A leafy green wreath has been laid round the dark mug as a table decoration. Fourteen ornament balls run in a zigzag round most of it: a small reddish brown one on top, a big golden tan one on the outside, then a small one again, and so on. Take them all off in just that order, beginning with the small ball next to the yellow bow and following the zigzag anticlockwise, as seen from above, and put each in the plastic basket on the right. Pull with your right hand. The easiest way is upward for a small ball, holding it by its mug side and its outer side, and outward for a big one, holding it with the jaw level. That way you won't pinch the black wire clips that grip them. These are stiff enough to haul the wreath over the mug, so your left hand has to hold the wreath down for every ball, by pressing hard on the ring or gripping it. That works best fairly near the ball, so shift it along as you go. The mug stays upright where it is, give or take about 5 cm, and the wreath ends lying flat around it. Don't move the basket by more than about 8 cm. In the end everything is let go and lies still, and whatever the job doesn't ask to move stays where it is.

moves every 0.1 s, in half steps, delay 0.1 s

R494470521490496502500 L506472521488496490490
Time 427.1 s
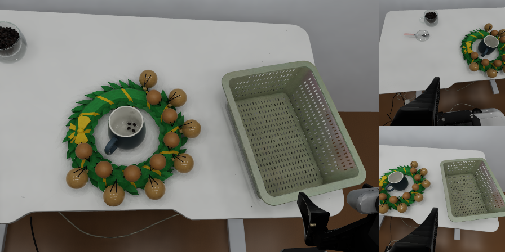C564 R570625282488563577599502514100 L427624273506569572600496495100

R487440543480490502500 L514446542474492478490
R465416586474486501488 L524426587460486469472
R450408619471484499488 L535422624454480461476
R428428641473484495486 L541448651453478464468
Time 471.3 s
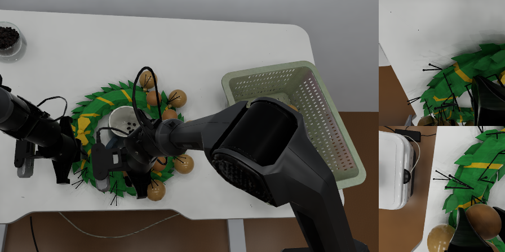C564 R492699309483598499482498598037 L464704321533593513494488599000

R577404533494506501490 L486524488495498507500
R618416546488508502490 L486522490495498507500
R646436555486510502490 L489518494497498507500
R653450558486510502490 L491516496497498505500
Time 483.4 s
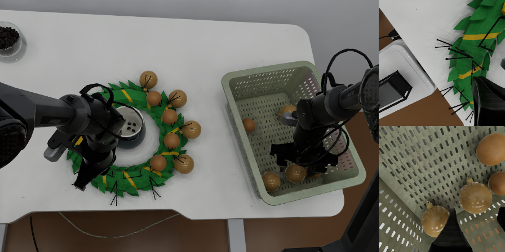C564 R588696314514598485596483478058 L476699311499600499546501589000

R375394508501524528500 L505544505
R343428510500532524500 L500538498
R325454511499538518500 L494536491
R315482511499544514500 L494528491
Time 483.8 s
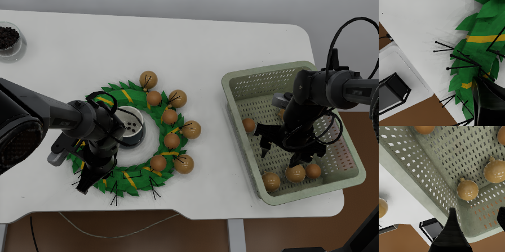C564 R569682315499599483594495465058 L476705311499600499546501589000

R313498509498548513500 L494526491
R315516509494548511500 L494526491
R314526507492548510500 L494526491
R325530509494540509500 L492526491
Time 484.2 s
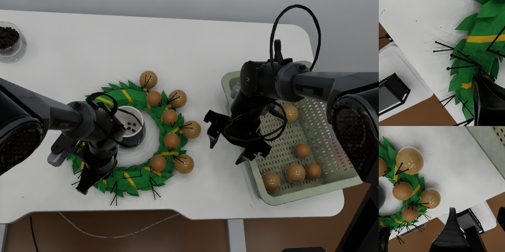C564 R539682317491598483583498444058 L476705311499600500546500589000

R333530510495532507500 L492526491
R364526510497522507500 L494526491
R390520510499516504500 L494526491
R436510503499510504500 L494526491
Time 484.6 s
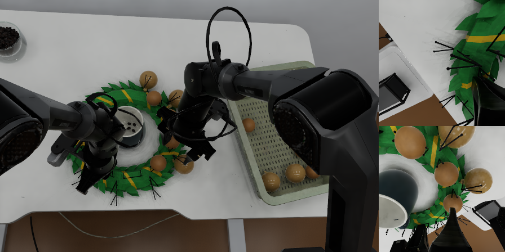C564 R515688319486597482573498432058 L476705311500600500546500589000

R467502500498506502500 L492526491
R487498498 L492526491
R491498497 L494526491
R491498497 L494526491
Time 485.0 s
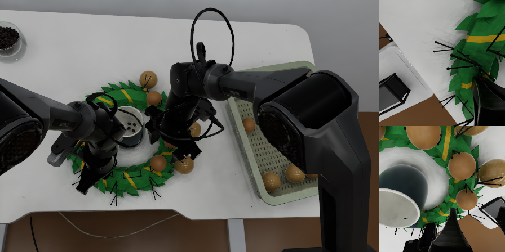C564 R510689320485597482571498430058 L476705311500600500546500589000

R491498497 L492526491
R494498499 L494526491
R496498499 L494526491
L492526491
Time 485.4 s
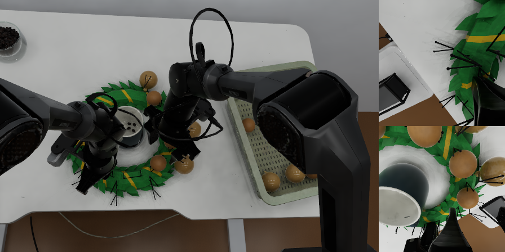C564 R509689319484597482571498430058 L476705311500600500546500589000

L492526491
L494526491
L494526491
L492526491
R497520494 L492520491
R496542489 L492514491
R494564487 L492514491
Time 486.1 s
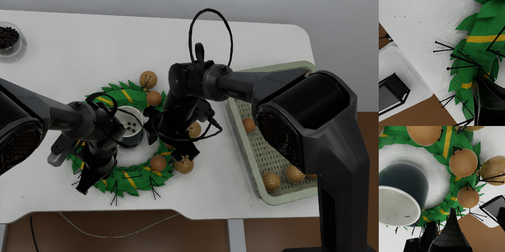C564 R509690319484597481571498429058 L476705311500600500546500589000

R493578485 L492516491
R493570485 L492518489
R496558487 L492520487
R499538492 L489522486
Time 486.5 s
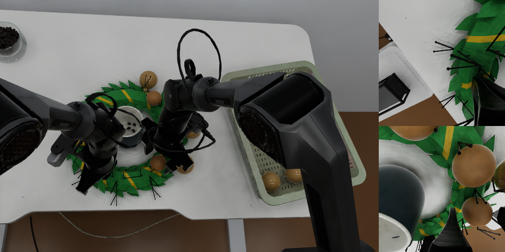C564 R507700317484597481570498429058 L476705311500600500546500589000

R499528496 L489522486496498501500
R502516498502500500491 L489524484
R502510498502498500491 L487526482
R502506500502498500460 L487526482
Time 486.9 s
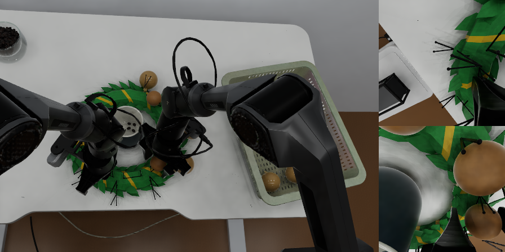C564 R506704316484597481570498429052 L476705311500600501546499589000

R504506499502498500460 L487526484
R502504502502500502463 L489526484
R502506502502500502463 L489526484
R504504499502500500463 L487526484
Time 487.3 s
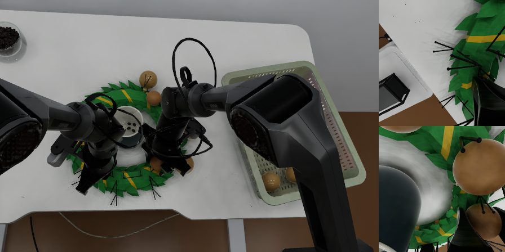C564 R506704316484597481571498429037 L476705311500600501546499589000

R502490500 L487526482
R498478502 L487526482
R500454500 L487526484
R500432502 L489526484
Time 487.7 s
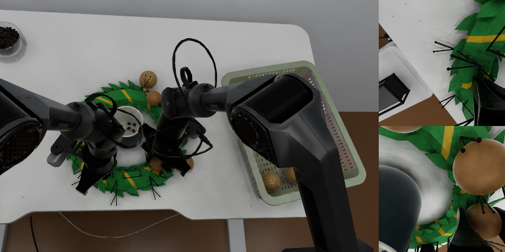C564 R506704316484597482571498429037 L476705311500600501546499589000

R514406510507492503490 L489526484
R529392517513484504490 L487526482
R571402542525468504490 L489522486
R605412562531456503490 L492520487
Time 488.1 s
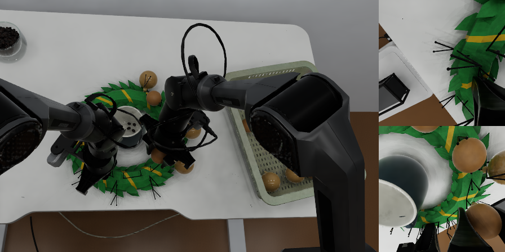C564 R508691317483597486574503433037 L476705311500600501546499589000

R631432582535448502490 L492518489498498500500
R640446591535444502490 L492514491
R645462594535442500490 L492516491
R645472596535440500490 L492516489
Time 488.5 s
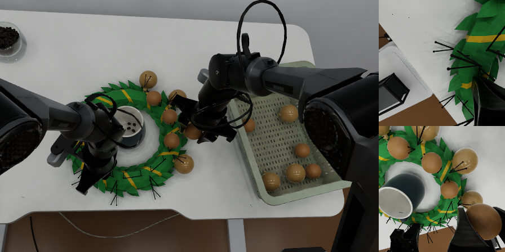C564 R527681329482598498589515456037 L476705311500600501546499589000

R646486598534442498490 L492516489
R646494600536442496490 L492516491
R638512601537446493490 L492516489
R632530602539448491490 L492516491
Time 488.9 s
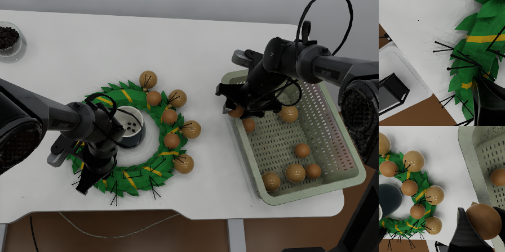C564 R551680344481598508597520489037 L476705311500600501546499589000

R613564595539454489490 L492516491
R596586590538460485490 L492516489
R569598577532474486490 L492516489
R553600566525484489490 L492516491
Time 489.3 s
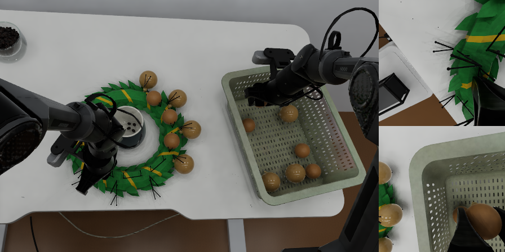C564 R568693356482596521597515517037 L476705311500600501546499589000

R536580552517492495490 L492516491
R528560544511496496490 L492516491
R518528531508498499490 L492516491
R512506524506500499490 L492516491
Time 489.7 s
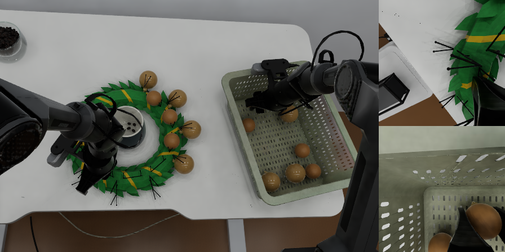C564 R573708362483595527597511524037 L476705311500600501546499589000

R509494519506500499490 L492516491
R507490517 L492516491
R507490517 L492516491
R507490515 L492514491
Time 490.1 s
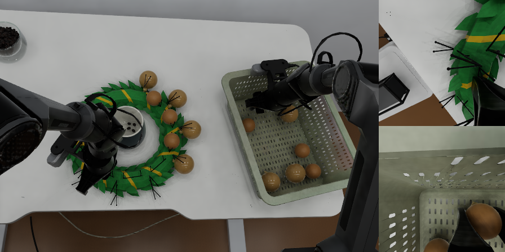C564 R574709363483595528596510525037 L476705311500600501546499589000

R506492511 L494514491
R503494508 L494514491
R501496504 L495514493
R501496504 L495514493
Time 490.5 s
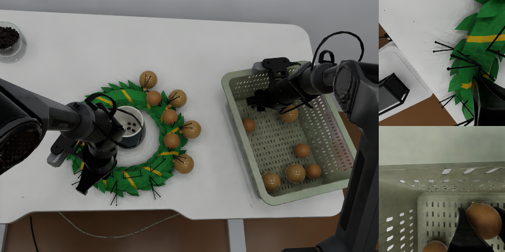C564 R575708364483594529597509524037 L476705311500600501546499589000

L494514491
L494514491
L494514491
L495514493
L494514491
R500498500500502500514 L495514493
R500496500500502500513 L495514493
R492468487498500500511 L494514491
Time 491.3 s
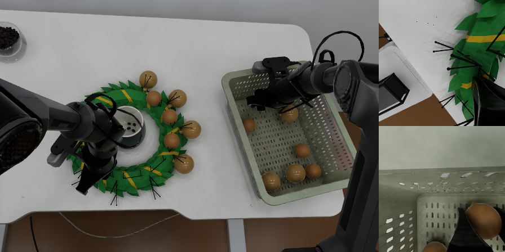C564 R575708364483594529597510524043 L476705311500600501546499589000

R484438477498496500500 L494514491
R468402457492488499500 L494514491
R454384439485482497500 L495514493
R433390421482470491508 L495514493
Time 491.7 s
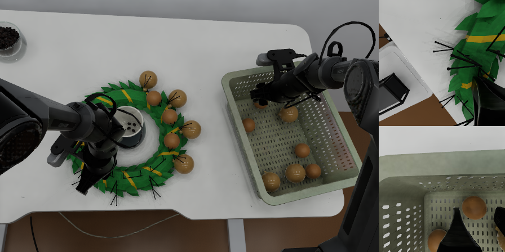C564 R573696363484594530596509525049 L476705311500600501546499589000

R421400409481462485508 L494514491
R402434396484452479511 L492514491
R390458388485444474508 L494514491
R383492383485438472509 L495514493
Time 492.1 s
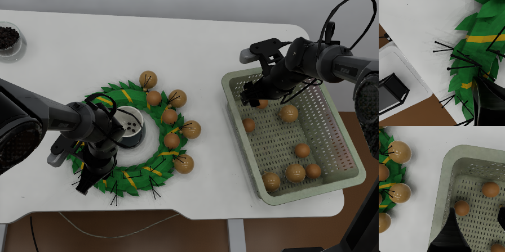C564 R560680351486597520589504545061 L476705311500600501546499589000

R383514383485434472506 L495514493
R388536386483436475500 L495514493
R391550390482438479500 L494514491
R402558398483450483500 L494514491
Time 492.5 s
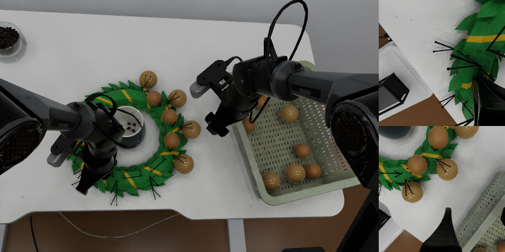C564 R540680334494599510567497574068 L476705311500600501546499589000

R413566402483460485500 L494514491
R434560416486474488500 L495514493
R449552432490482492500 L495514493
R472534458495492495500 L494514491
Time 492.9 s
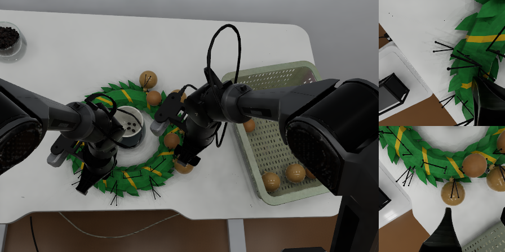C564 R525688320499600501549499587068 L476705311500600501546499589000

R488520480 L494514491
R498512490 L494514491
R503510491 L495514493
R503510491 L495514493
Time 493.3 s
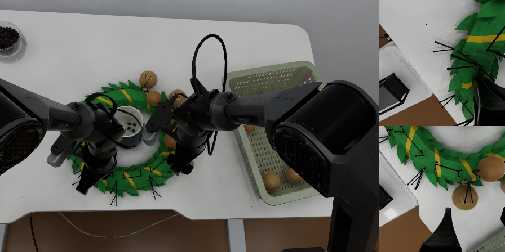C564 R522690318499600501548499588068 L476705311500600501546499589000

R502510489 L494514491
R503510491 L494514491
R503506493 L494514491
R503504495 L495514493
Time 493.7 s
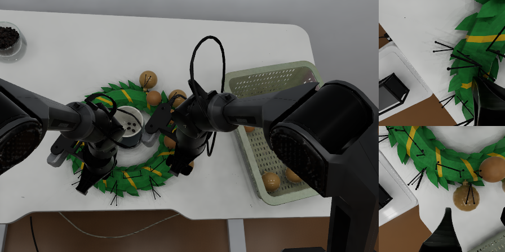C564 R522691317500600501548499588068 L476705311500600501546499589000

R503502495 L495514493
R503502495 L495514493
L494514491
L494514491
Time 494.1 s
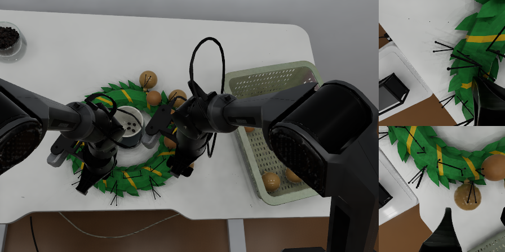C564 R523691316501600500547500588068 L476705311500600501546499589000

L494514491
L494514491
R499520504 L494516491
R497542509 L495516493
R498564511 L495516493
R496572513 L494516491
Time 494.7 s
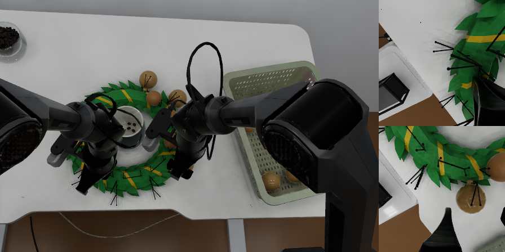C564 R523696316501600499547500588068 L476705311500600501546499589000

R493560516 L492518489
R493546516 L492520489
R493528516 L492520489
R493518516 L492522489496500501500
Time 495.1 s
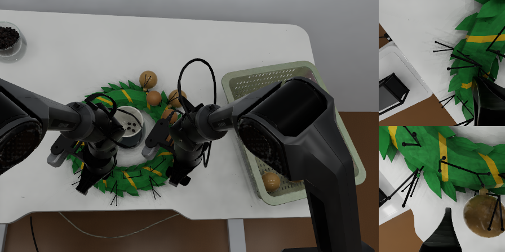C564 R523706315502600499546500589068 L476705311500600501546499589000

R495508515503502504490 L492524487
R495502515503502504490 L492526487
R497498515502500502460 L489526486
R496498513502502502460 L492524487
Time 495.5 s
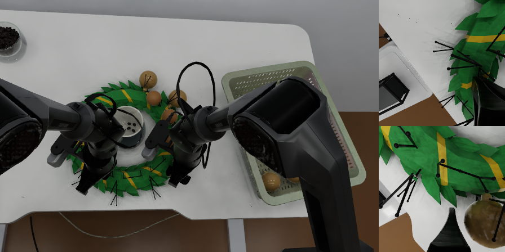C564 R523708316501600499547500588053 L476705311500600501546499589000

R494498511502502502460 L492524487
R494498509500500502460 L492524487
R494498509500500502460 L492524487
R505494503 L492524487
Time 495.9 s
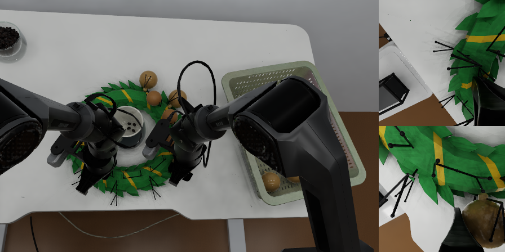C564 R524708316502600499547500588047 L476705311500600501546499589000

R514488498 L492524487
R528482487 L492524487
R545476478 L492524487
R557458476 L492524487
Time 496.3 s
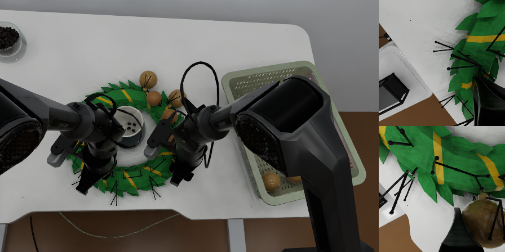C564 R524708316499600500547500588047 L476705311500600501546499589000

R561442479501500496490 L492524487
R569408490505504495490 L494522489
R584386491505508493490 L494518491
R604382502503522493490 L495516493498500500500
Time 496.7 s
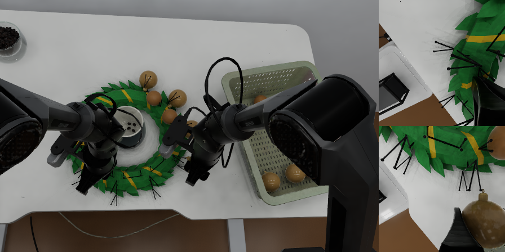C564 R533697315499600503548498588047 L476705311500600501546499589000

R616390510499532494490 L495514493
R633426527494546501490 L492516491
R645454539489558506490 L492516491
R647496549487562508490 L492516491
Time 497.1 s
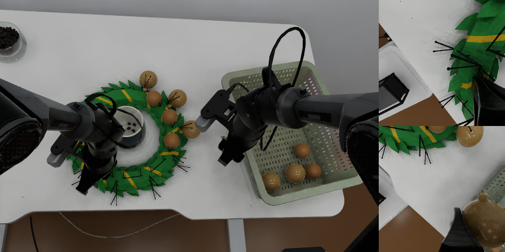C564 R551681321500600505565496576047 L476705311500600501546499589000

R639522558490560510490 L494516491
R617568552492546503490 L494516491
R599600543492536499490 L492516491
R571614534495522497490 L494516491
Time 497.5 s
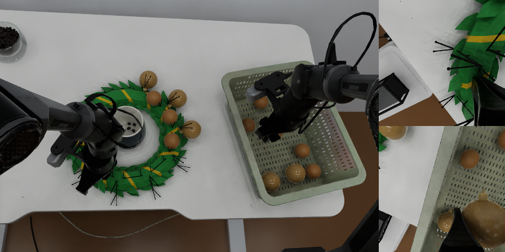C564 R573686331498600501586501550047 L476705311500600501546499589000

R551614534497514496490 L494516491
R535592524499508496490 L492516491
R523572516 L492516491
R513540506 L494516491
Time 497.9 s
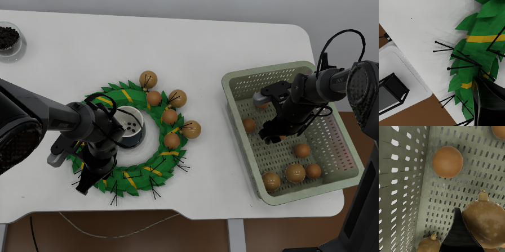C564 R581704337500600500590500543047 L476705311500600501546499589000

R508518501 L494516491
R503506495 L492516491
R503502493 L492516491
R503502491 L492516491
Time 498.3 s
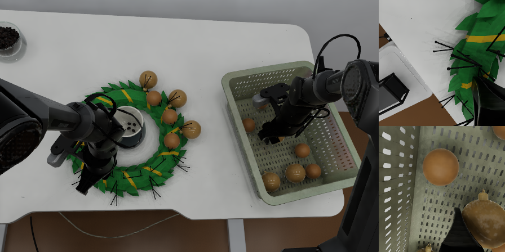C564 R582707338500600501590500543047 L476705311500600501546499589000

R503502491 L494516491
R503502491 L494516491
R501502494 L492516491
R501502494 L492516491
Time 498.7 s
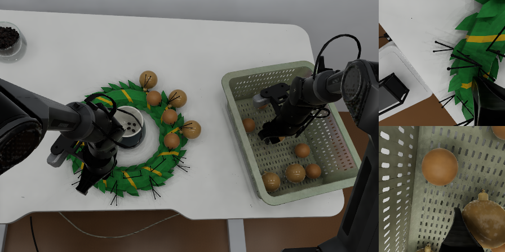C564 R582707338500600501590500543047 L476705311500600501546499589000

R501500494 L494516491
R499500494 L494516491
R499500494 L494516491
R499500494 L494516491
R499500496 L492516491
L492516491
L492516491
L494516491
R500498500500500500514 L494516491
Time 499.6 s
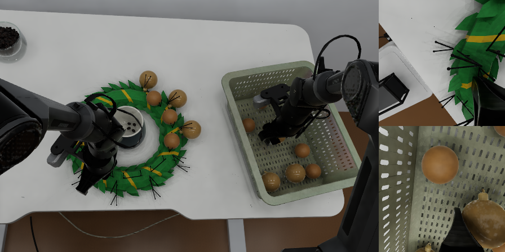C564 R582707338500600500590500543047 L476705311500600501546499589000

R500496500500500500513 L494516491
R487460498500500502511 L494516491
R475424498 L494516491
R450382495501508504500 L494516491
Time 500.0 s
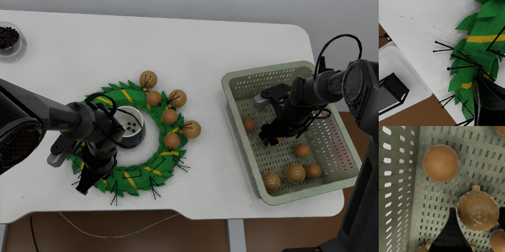C564 R582705337500600500590500543058 L476705311500600501546499589000

R430360494501516506500 L492516491
R396376488499528508500 L492516491
R375400484499536506500 L492516491
R346440481499548504500 L492516491
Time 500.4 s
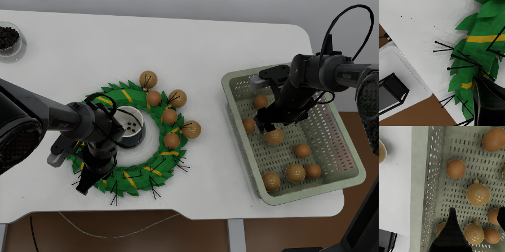C564 R571685337499600500594501535058 L476705311500600501546499589000

R329466486498556502500 L494516491
R319494490500560502500 L494516491
R319512490502562500500 L492516491
R333530487500554500500 L492516491
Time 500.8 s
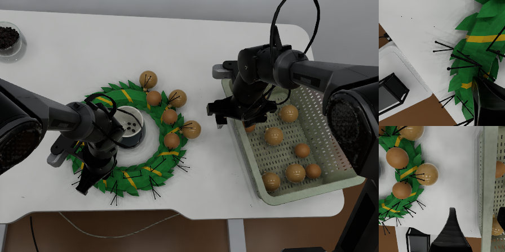C564 R544681334499600500600501507058 L476705311500600501546499589000

R343538488500544500500 L494516491
R373532492500530500500 L494516491
R397526494500518500500 L492516491
R441514498500510500500 L492516491
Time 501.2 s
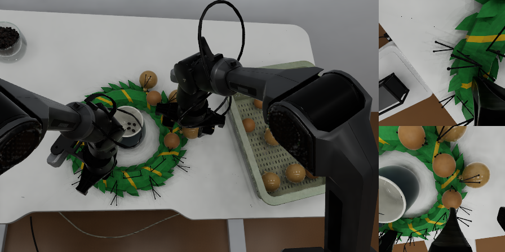C564 R520687332500600500599500483058 L476705311500600501546499589000

R472504501 L494516491
R488500502 L494516491
R494496503 L492516491
R495498505 L492516491
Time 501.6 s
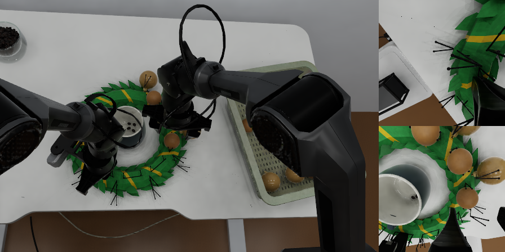C564 R515689331500600500598500481058 L476705311500600501546499589000

R497498505 L492516491
R497498505 L492516491
L494516491
L494516491
